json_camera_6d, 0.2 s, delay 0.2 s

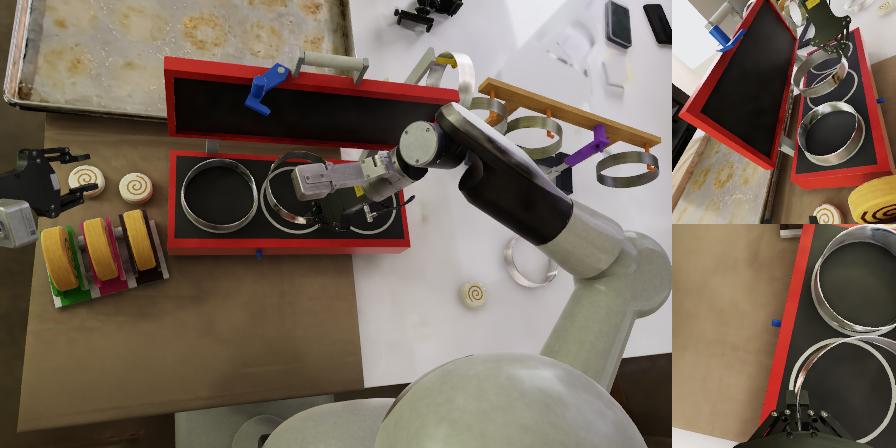R -39 -10 781, -68 36 64, -28 -93 23, 3. L -350 -69 631, 51 -33 79, 8 94 34, 34. Camera 864, 29 -31 -91
{"right": {"position": [-0.039, -0.010, 0.781], "rotation": [-0.680, 0.028, -0.732, -0.282, -0.932, 0.227], "gripper": 0.003}, "left": {"position": [-0.350, -0.069, 0.631], "rotation": [0.854, 0.110, -0.508, 0.082, 0.937, 0.340], "gripper": 0.034}}

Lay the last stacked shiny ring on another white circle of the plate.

{"right": {"position": [-0.050, 0.003, 0.818], "rotation": [-0.682, 0.026, -0.731, -0.284, -0.931, 0.232], "gripper": 0.000}, "left": {"position": [-0.350, -0.069, 0.631], "rotation": [0.854, 0.110, -0.508, 0.081, 0.937, 0.340], "gripper": 0.033}}
